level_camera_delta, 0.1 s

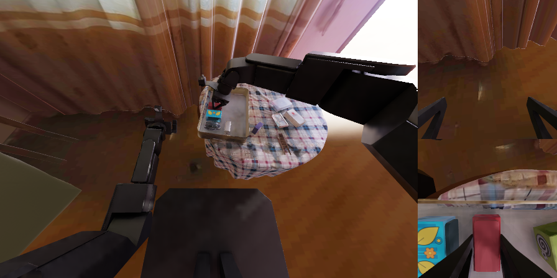R 31 392 408, -32 94 5, 16 0 99, 30. L -237 500 398, -8 51 86, 99 14 1, 99. Base. Camera 418, 0 87 50, 100 0 0

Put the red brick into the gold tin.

R500500500500500500513 L500500500500500500500
